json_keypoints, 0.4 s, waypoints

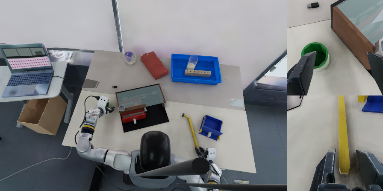R 138 -293 13, 84 32 -45, 20 -94 -29, 26. L 345 277 112, 69 -26 -67, -34 -94 2, 67. Camera -101 41 1093, 48 2 -88, 7 -100 1
{"right": {"points": [37.4, -331.5, 66.5, 133.0, -271.7, 19.5, 142.3, -314.3, 6.3]}, "left": {"points": [262.0, 308.4, 193.0, 330.9, 236.4, 113.2, 359.9, 317.9, 111.7]}}

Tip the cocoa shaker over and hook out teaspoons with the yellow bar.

{"right": {"points": [37.9, -331.6, 66.8, 133.2, -271.7, 19.3, 142.6, -314.1, 6.4]}, "left": {"points": [249.5, 277.7, 195.8, 320.4, 187.4, 139.8, 361.9, 264.6, 136.5]}}
